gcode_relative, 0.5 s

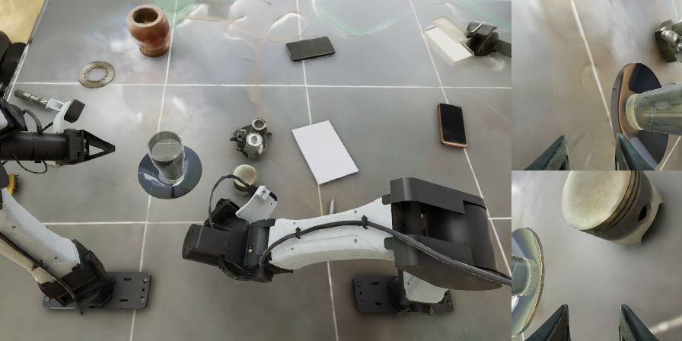R 166 59 52, 74 22 -63, -33 -71 -63, 33. L 293 339 70, 34 -72 -60, -25 -68 69, 32. Camera -84 25 720, 46 -4 -89, 1 -100 4

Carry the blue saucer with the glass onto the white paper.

T1 G91 G1 X17.8 Y32.8 Z-14.0 A0.1 B-0.4 C0.4 S34.2
T2 G91 G1 X-0.4 Y-17.1 Z-16.1 A0.1 B0.2 C0.3 S31.6
